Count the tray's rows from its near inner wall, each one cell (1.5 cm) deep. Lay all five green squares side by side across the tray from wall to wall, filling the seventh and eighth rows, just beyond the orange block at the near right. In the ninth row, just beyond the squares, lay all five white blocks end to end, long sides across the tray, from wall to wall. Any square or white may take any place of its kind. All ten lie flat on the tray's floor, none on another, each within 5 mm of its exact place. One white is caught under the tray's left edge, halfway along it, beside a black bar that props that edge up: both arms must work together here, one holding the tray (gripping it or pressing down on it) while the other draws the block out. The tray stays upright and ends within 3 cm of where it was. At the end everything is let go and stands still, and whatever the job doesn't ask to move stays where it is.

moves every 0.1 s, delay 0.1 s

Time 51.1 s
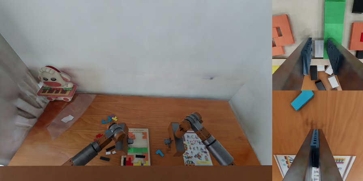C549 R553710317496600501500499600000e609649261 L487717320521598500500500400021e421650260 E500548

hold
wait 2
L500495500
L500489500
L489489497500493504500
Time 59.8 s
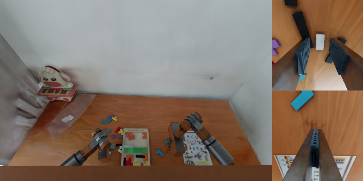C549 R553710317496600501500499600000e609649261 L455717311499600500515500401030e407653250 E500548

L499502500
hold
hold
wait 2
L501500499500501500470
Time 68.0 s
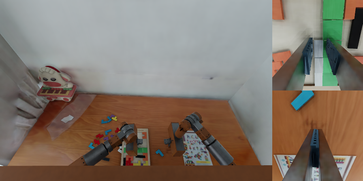C549 R553710317496600501500499600000e609649261 L500718320521598500499500400020e430648263 E500548

hold
L500493500
L499487500
L483488497501510503500
L467491494502519507500
L452499492503525511510
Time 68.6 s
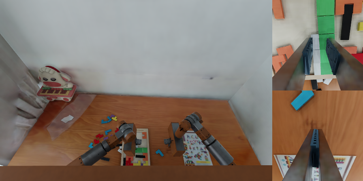C549 R553710317496600501500499600000e609649261 L496714318518598498489500401020e427648264 E500548

L446503492504529512510
L454506493503525510505e473503498
L465506495503519508500e484504492
L483507497501509504500
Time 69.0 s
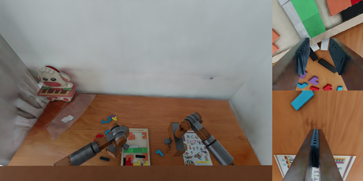C549 R553710317496600501500499600000e609649261 L476715316501600500453500412030e415649266 E500548

L494510497
L498506499
Le504502493
Le505502493
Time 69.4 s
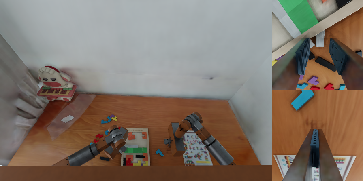C549 R553710317496600501500499600000e609649261 L473717315499600500448500414030e414650265 E500548

hold
hold
hold
L499500499500500500470
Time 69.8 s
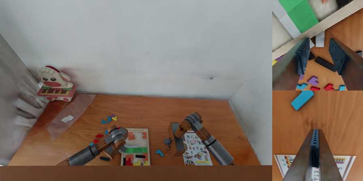C549 R553710317496600501500499600000e609649261 L473717315499600500449500414030e415650263 E500548

L498500498500500500470
L497501497500500500480
L497501496500500500492e504503487
L498504497e507503486
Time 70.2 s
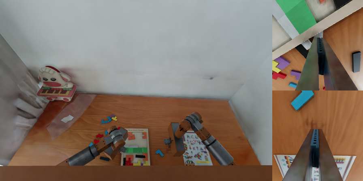C549 R553710317496600501500499600000e609649261 L472718314499600500449500414000e414650262 E500548

L501507498
L501506499
L500505500
L500504500
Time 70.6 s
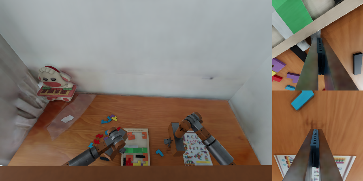C549 R553710317496600501500499600000e609649261 L472720313499600500449499414000e416651259 E500548

L500503500e504501493
L496502498e502502490
L492501496
L489501496
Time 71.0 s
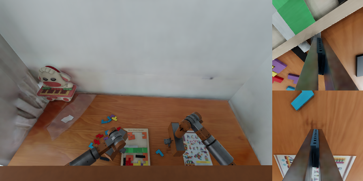C549 R553710317496600501500499600000e609649261 L472720314500600501449501414000e417651257 E500548

L487501495
L488501495
L490501496
L494498498
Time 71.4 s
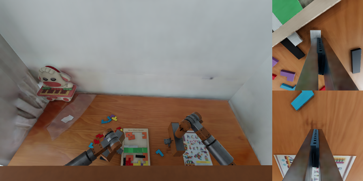C549 R553710317496600501500499600000e609649261 L468720313500600501449501414000e413652256 E500548

L497495499
L502494499500500500527
L507495499500500500527
L509497499500500500520
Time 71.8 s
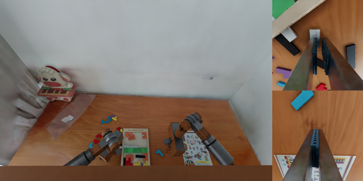C549 R553710317496600501500499600000e609649261 L466719312499600500449500414007e412652255 E500548

L510497499500500499508
L505499499
Le504501496
Le504501496
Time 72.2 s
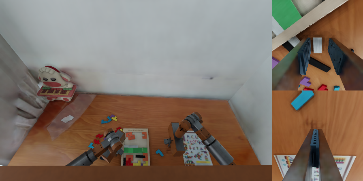C549 R553710317496600501500499600000e609649261 L469718311500600500448500414027e415652255 E500548

hold
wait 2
L502500500
L504501499
L503503499
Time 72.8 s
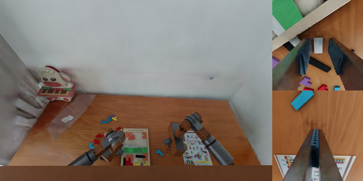C549 R553710317496600501500499600000e609649261 L469718311500600500449500414027e416652254 E500548

L501505499
L500506499
L499505500
L499503500
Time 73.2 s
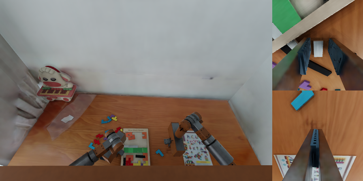C549 R553710317496600501500499600000e609649261 L470720311500600500449500414027e416652254 E500548

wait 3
L500501500
L500502500
L500501500500500500481
L500500500500500500481
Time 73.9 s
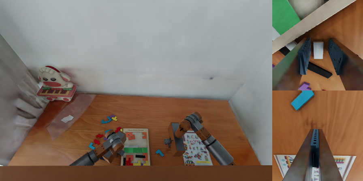C549 R553710317496600501500499600000e609649261 L470721311500600500448500414023e416652254 E500548

L500500500500500500489
L500500500500500500495
L500500500500500500495
hold
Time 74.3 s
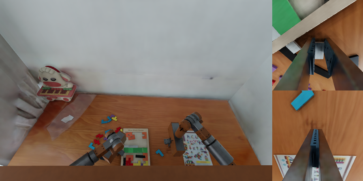C549 R553710317496600501500499600000e609649261 L470721311500600500448500414013e416652254 E500548

L500493500
L500486500
L513483504500495498490
L525481507500491497490
L546487511498484493490
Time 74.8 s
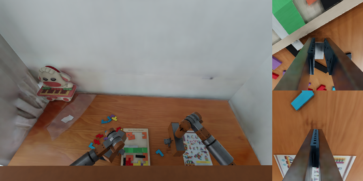C549 R553710317496600501500499600000e609649261 L471717310500600499451499413013e418652254 E500548

L561496515497478490490
L562498516498477490490
L558498515498478491490
L547500511497483493490
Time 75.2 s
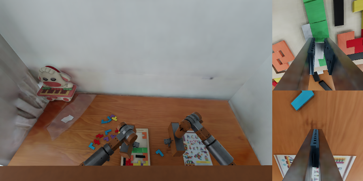C549 R553710317496600501500499600000e609649261 L496714317514599499482501402013e436648256 E500548

L536501508498487494490
L520504505499493497490e504496508
L507507501e495500510
L500505502
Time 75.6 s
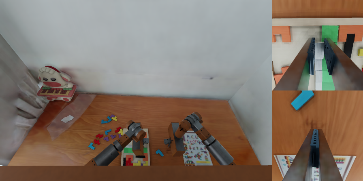C549 R553710317496600501500499600000e609649261 L509715320522598500498500400013e445644258 E500548

hold
hold
hold
L500504501500499500490
L500507502500498500490
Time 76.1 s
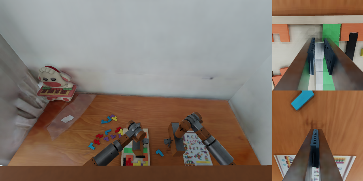C549 R553710317496600501500499600000e609649261 L509717320521598499498500400013e444645260 E500548

L498505500
L496501498
L497500498e492503502
Le493502503
